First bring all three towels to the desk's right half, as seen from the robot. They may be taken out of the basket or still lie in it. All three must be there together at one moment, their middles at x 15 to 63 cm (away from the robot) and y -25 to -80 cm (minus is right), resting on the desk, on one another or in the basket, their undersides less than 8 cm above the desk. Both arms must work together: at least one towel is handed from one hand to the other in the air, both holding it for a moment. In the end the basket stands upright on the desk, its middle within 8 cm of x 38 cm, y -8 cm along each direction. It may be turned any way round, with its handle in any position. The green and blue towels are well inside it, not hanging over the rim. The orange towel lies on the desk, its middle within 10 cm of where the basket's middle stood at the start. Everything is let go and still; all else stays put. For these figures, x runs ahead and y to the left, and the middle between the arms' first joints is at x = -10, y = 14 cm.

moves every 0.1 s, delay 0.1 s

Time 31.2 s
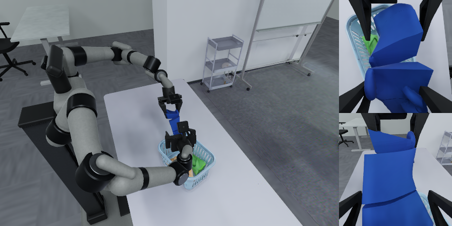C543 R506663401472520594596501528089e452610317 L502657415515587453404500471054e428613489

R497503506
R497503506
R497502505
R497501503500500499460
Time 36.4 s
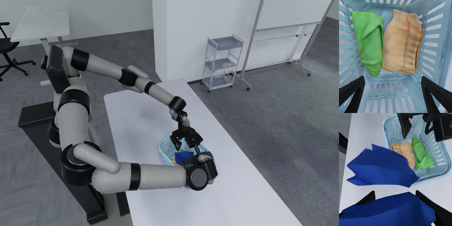C543 R519664356475581554591501540055e446598316 L517699403503597476423487438079e449625451

L497501496
L498500497
L499500498
hold
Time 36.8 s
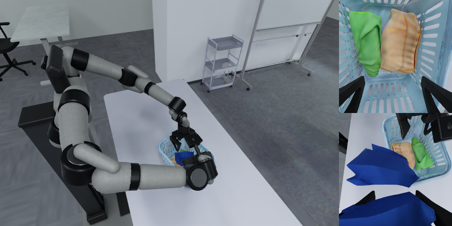C543 R519664356475581554591501540055e446598316 L516699402502597475422486439079e449625451

hold
L497514497
L495529495
L494535494
L495536497500500500500
L496535496
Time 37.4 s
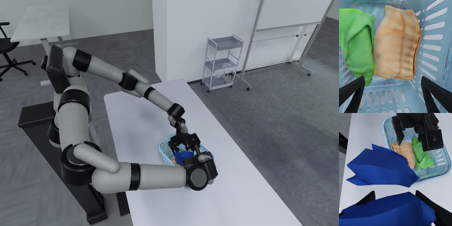C543 R520664356475581554591501540055e446598316 L514709399501597474422485440079e448630449

L495533495501501500500
L495534496
L495534494500501499500
L494530495
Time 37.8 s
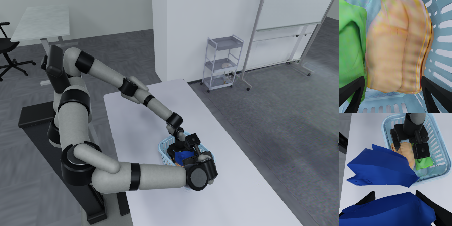C543 R520664356475581554591501540055e446598316 L513721398501597475421485441079e448636446

L496527498
L498526498
L497527497
L497527497
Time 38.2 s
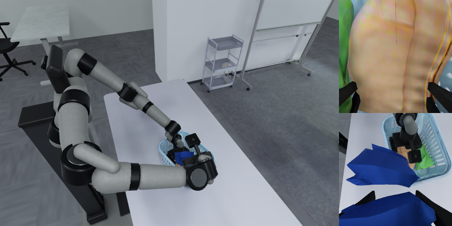C543 R520664356475581554591501540055e446598316 L511732397501597475420486441079e447641442

L497517497500500501495
L494510498499500502495
L494506500499499502494e498507503
L495506501499499502494
